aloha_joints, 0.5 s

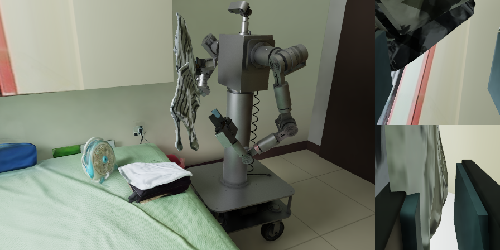R joints 135 -114 15 73 -62 -27 104, 365 189 759, 52 79 32, -86 49 16, 12. L joints -70 -91 116 -69 8 -91 -11, 306 283 519, 54 -26 80, -62 -77 17, 45. Camera 855 1408 923, -33 -88 -34, -94 35 0
[-1.221, -1.591, 2.021, -1.202, 0.141, -1.593, -0.199, 0.55, 2.365, -1.993, 0.257, 1.282, -1.090, -0.468, 1.809, 0.14]

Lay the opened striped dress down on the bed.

[-1.209, -1.761, 1.980, -1.165, 0.204, -1.633, 0.079, 0.54, 2.413, -1.968, 0.201, 1.292, -1.078, -0.522, 1.879, 0.00]
